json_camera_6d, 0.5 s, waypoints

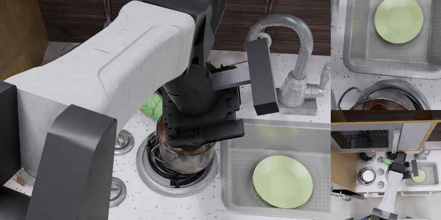R 32 34 639, 36 47 81, 0 87 -50, 48. Camera 607, 0 -61 -80
{"arm": {"position": [0.032, 0.034, 0.639], "rotation": [0.934, -0.182, -0.307, 0.004, 0.866, -0.500], "gripper": 0.048}}

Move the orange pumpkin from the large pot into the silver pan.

{"arm": {"position": [0.027, 0.036, 0.655], "rotation": [0.942, -0.197, -0.270, 0.045, 0.875, -0.482], "gripper": 0.048}}
